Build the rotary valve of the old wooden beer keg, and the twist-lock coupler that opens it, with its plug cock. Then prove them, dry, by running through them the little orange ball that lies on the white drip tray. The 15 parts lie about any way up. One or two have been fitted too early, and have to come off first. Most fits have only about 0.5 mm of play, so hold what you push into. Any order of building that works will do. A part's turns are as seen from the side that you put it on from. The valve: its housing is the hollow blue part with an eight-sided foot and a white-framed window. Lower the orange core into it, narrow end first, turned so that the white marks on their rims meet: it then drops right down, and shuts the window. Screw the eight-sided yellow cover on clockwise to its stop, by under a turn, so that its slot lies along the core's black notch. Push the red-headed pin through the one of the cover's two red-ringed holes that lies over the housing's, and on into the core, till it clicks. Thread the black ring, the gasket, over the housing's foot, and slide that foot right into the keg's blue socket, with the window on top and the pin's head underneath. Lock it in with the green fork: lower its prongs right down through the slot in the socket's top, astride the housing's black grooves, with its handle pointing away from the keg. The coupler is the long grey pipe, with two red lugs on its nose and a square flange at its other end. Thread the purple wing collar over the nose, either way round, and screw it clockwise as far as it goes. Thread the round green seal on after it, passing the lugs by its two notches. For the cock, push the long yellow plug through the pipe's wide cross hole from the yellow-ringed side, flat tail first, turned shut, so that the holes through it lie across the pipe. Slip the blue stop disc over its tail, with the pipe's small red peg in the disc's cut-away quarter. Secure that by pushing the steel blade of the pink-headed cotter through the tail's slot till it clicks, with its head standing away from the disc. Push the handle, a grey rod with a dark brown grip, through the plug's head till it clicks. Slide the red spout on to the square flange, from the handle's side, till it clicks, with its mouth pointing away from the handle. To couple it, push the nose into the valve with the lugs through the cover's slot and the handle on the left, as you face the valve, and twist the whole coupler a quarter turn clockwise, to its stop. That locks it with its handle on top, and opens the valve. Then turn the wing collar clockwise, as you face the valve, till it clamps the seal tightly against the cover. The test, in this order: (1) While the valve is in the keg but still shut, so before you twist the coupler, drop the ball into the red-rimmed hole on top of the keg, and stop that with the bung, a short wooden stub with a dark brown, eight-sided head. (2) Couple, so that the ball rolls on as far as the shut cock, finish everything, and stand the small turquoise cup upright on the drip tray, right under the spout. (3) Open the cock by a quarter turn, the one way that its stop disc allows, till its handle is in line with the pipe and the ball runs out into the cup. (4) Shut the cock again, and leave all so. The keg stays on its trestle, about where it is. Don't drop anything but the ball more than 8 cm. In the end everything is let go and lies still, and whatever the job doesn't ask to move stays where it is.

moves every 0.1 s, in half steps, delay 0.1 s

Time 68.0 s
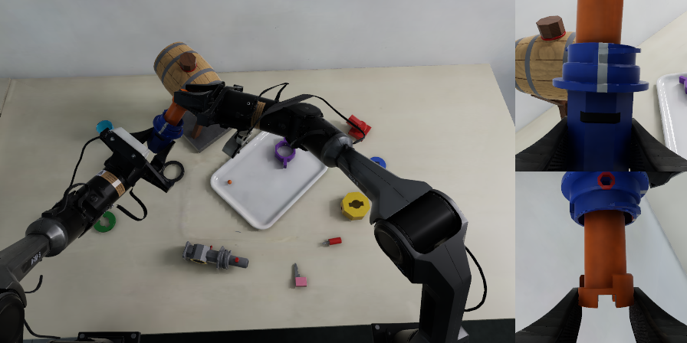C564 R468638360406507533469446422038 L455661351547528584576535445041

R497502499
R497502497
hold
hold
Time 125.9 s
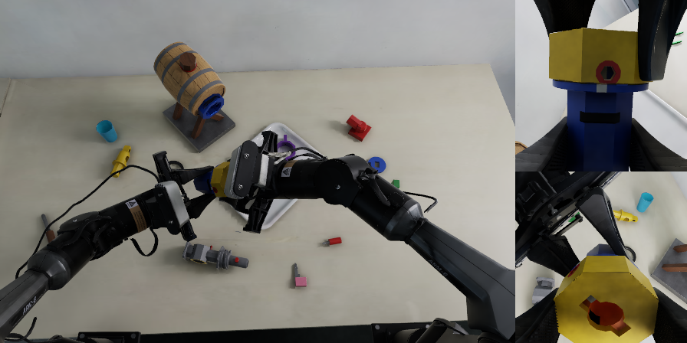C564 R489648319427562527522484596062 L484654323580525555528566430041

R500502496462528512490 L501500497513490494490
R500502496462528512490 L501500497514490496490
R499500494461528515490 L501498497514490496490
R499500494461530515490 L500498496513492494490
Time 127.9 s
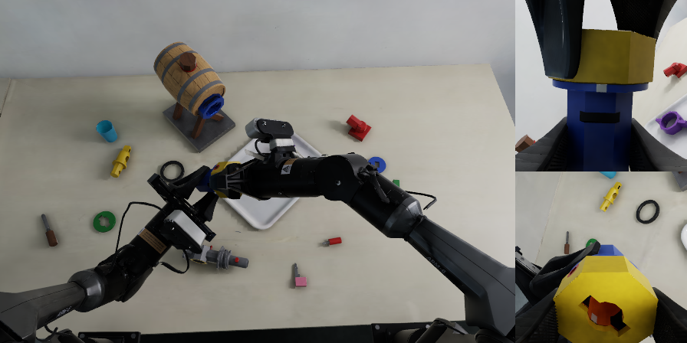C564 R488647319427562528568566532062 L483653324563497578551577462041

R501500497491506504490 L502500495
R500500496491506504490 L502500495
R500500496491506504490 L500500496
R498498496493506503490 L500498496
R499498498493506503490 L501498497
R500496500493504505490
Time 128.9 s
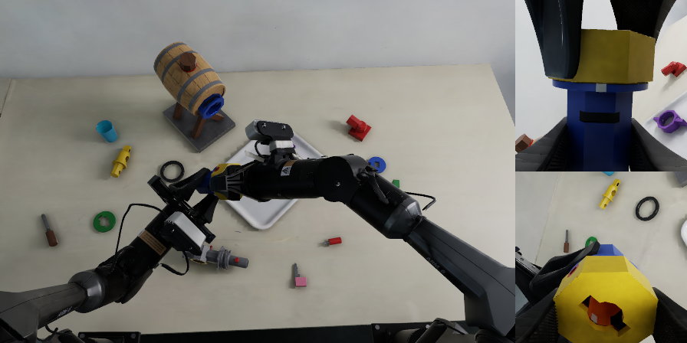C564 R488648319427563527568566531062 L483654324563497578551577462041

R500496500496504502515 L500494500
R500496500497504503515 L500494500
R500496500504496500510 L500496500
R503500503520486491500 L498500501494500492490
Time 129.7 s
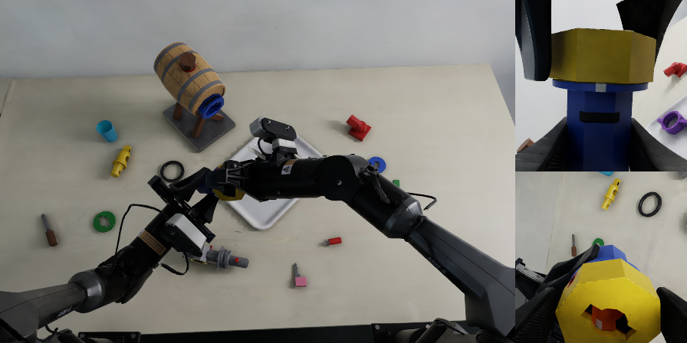C564 R488647319426562527567571522076 L483653323563496577550579464041

R526488491510490493500
R548480479508490492500
R566478471505492491500
R556490474501494491500
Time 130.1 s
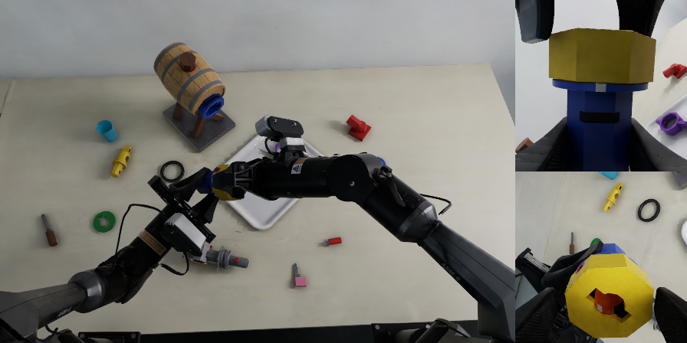C564 R492643317426561528567568530076 L483653323564496577550578463041

R556520467504488483500
R558546462508480477500
R551550467508480477500
R551550471509478476500
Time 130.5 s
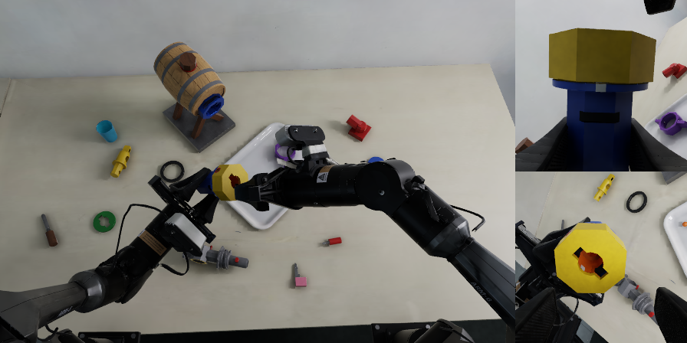C564 R501644312429565526570561538076 L483653323564496577550578463041

R555550476512474473500
R559554479515470469500 L526488500501508502490
R559554481514468468500 L549478498499516503490
R548546486512472473460 L569468498499520507490
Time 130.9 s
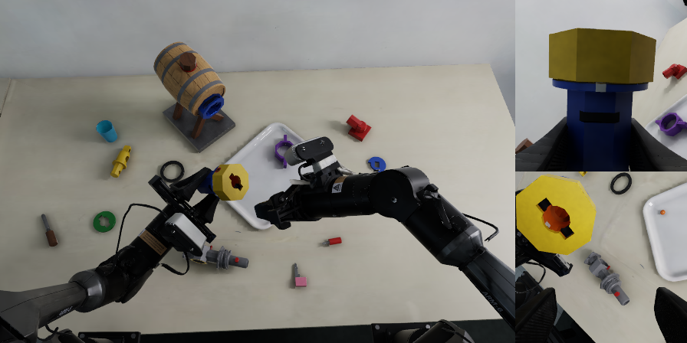C564 R510650309435573522571547552076 L485652323565495576550578463041

R539538490508478479460 L580466494498524510490
R529530492506482484473 L573470492498522512490
R533534495505480481492 L544482496497512508490
R537540495508478477500 L519492498496504506490
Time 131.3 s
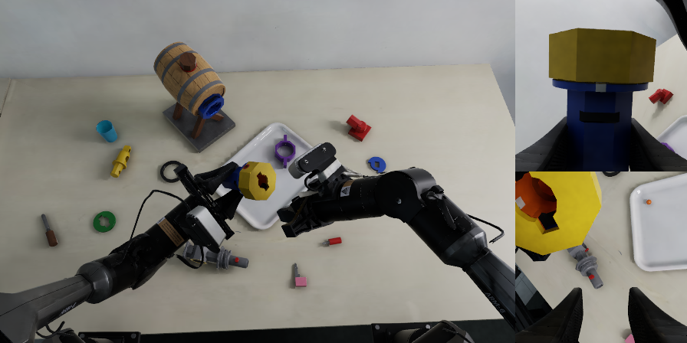C564 R515655308441578520568536564035 L497647322574496567542580457041

R545550498508472473500 L505498502
R548558499509468470500 L502498504
R548562501505466467500 L502496504
R548566501504466468500 L501496502
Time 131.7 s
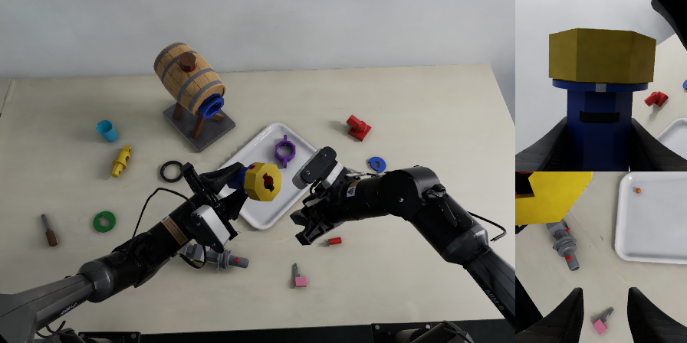C564 R522660309448583519561521576035 L498647322575498566541580456041

R548568501502468469500
R546566502500468470500
R544564501500468470500
R543566499498468470500
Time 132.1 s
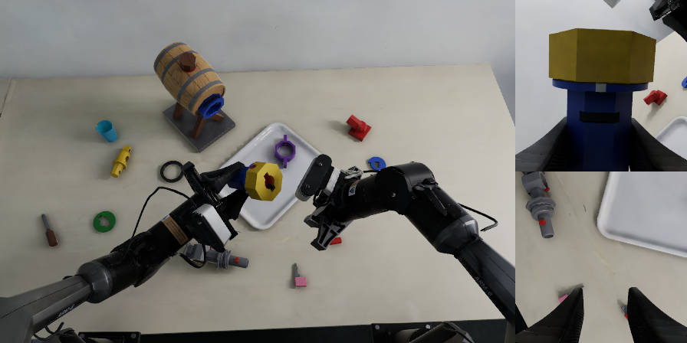C564 R529668310459590515548508587035 L498647322575499566540580455041

R545568498498468470500
R545570498498466470500
R545574498498464470500
R544574501498464470500
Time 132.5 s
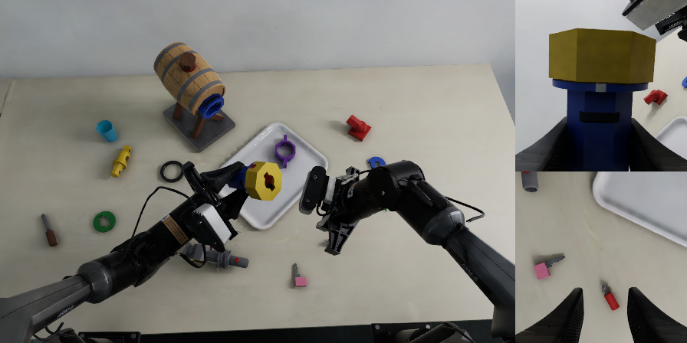C564 R535677311471595510532500595035 L498647322575499566540580455041

R546576500496464471500
R542574497497462473500
R531554495497474482500
R528550494497476484500
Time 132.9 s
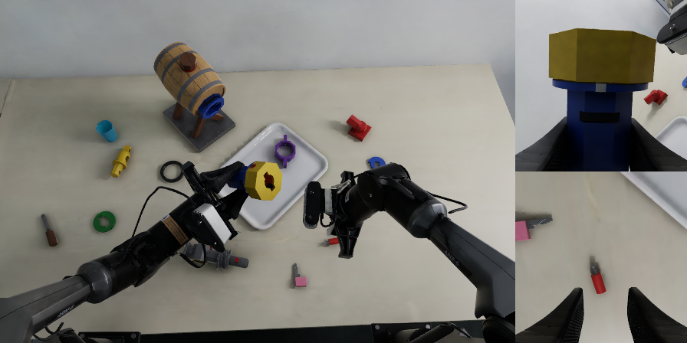C564 R541685311482598506513496599035 L498647322575499566540580455041

R527550493495478485500
R526552491495476483500
R519540489494484487500
R515534489495486489500
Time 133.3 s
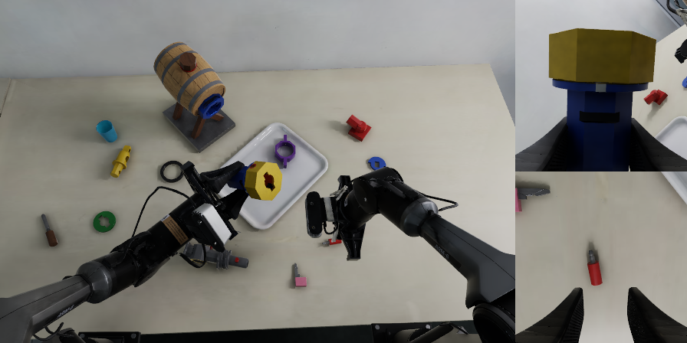C564 R545692311490599504499495600035 L498647322575499566540580455041

R514532487493486490500
R514534487493486490500
R514534487493486490500
R514532487494488492500
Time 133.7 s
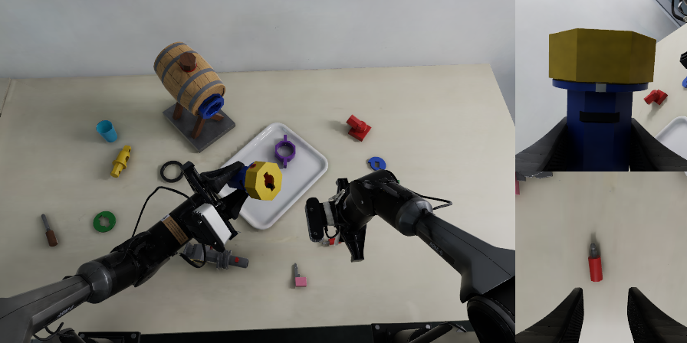C564 R546695311493600503492496600035 L498647322575499566540580455041

R514532487494488492500
R513530486494488492500
R510524487495492493500
R508518488496496495500
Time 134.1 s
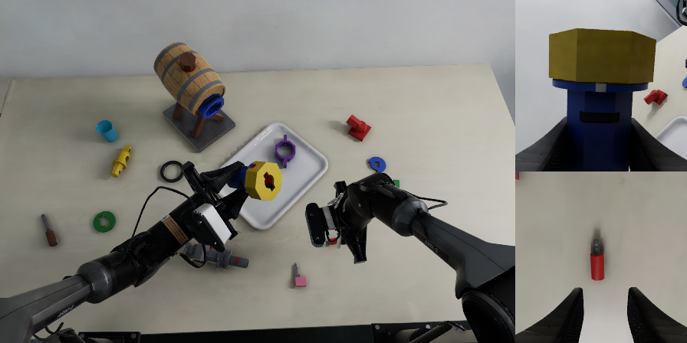C564 R548698311496600503486496599035 L498647322575499566540580455041

R506516489494498496500
R506516489494498496500
R506514489494498496500
R506514489494498496500
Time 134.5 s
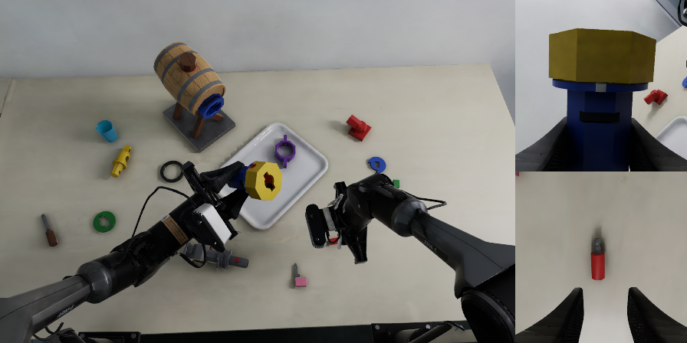C564 R548698311497600503485496599035 L498647322575499566540580455041

R506512489
R503508492
R503504497
hold
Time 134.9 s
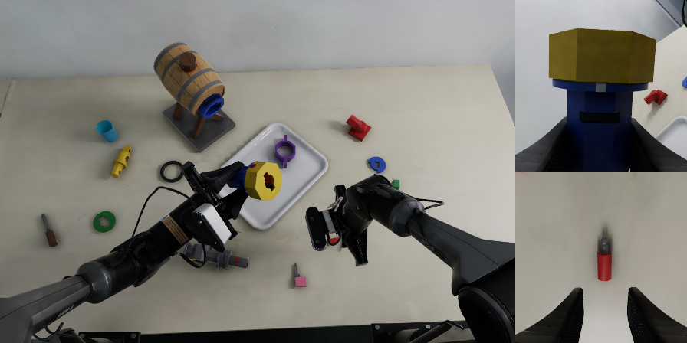C564 R549700310498600501484499599035 L498647322575499566540580455041

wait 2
R500518500
R500536500
R501546502
R500542504
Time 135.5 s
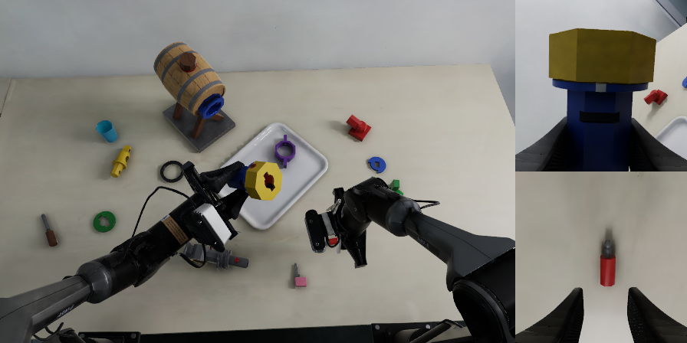C564 R549703309499600500483500599035 L498647322575499566540580455041

R499534507
R499528507
R501522506
R500518504
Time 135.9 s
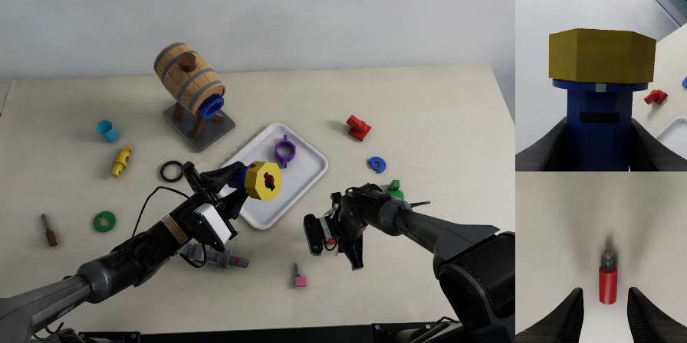C564 R549709309499600500483500599035 L498647322575499566540580455041

R500516504
R500516504
R500518504
R502512504
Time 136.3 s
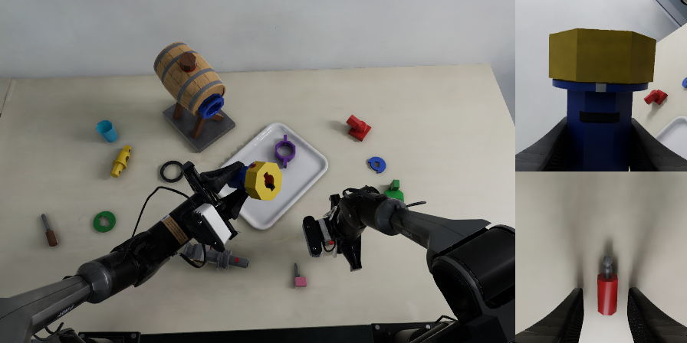C564 R549712309499600500483500599035 L498647322575499566540580455041

R502506504
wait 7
R502504504
R500504504
R500504504
R500504504
R500504504
R500504504
R500504504
R500504504
R500504504
R500504504
R500504504
R500504504
R500504504
R500504504
R500504504
R500504504502502499471
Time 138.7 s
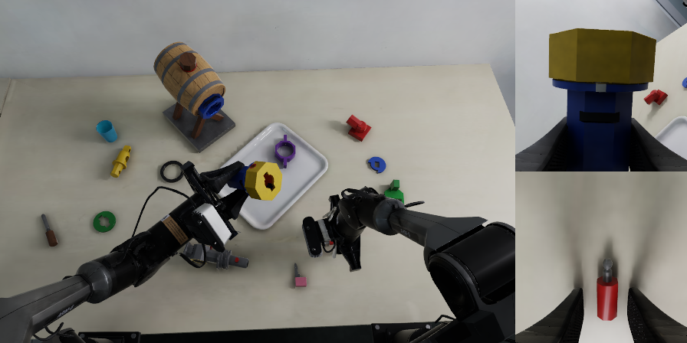C564 R549713310499600500483500599035 L498647322575499566540580455041

R500504504502502499471
R500504504500502500485
R499504503501502502493
R499504503500502500493
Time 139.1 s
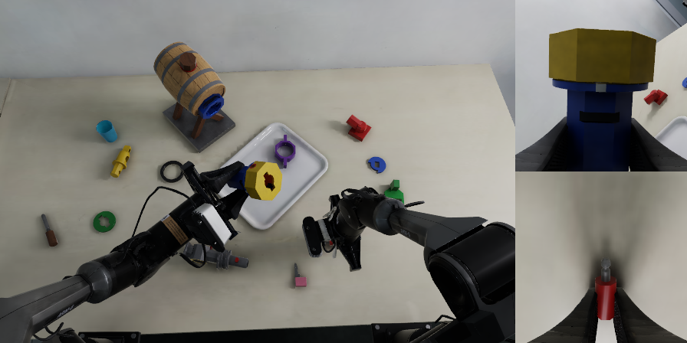C564 R549713310499600500483500599014 L498647322575499566540580455041

R499504503500502500493
R499504503
R499504503
R499504503
R499504503
R499504503
R499504503
R499504503
R499504503
R499504503
R499504503
R499504503
R499504503
R499504503
R501486502
R500468500
R491448493501504506490
R479430487503508512490
R463428479505518522490
R448432470504524529490
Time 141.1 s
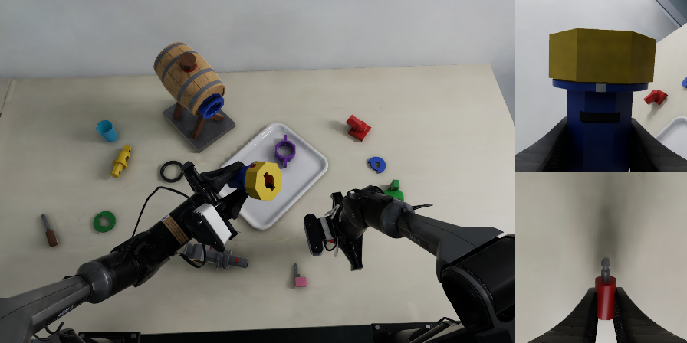C564 R548709310497600502484497599014 L498647322575499566540580455041

R443438464504528533490
R442440462502528536490
R442440466503530538490
R442440471503530538490
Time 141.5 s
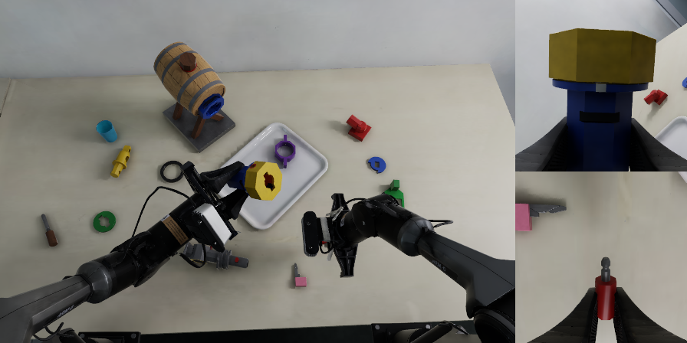C564 R541700306481598508498492600014 L498647322575499566540580455041

R443438479504530540490
R446436482506530539490
R448434485504530540490
R451432486504530540490
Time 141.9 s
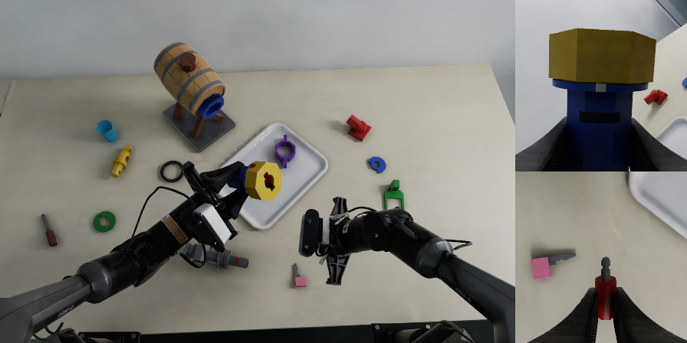C564 R532691302463591516519490598014 L498647322575499566540580455041

R451430488502530540490
R454430489502530540490
R456428493500528541490
R459426496500528541490
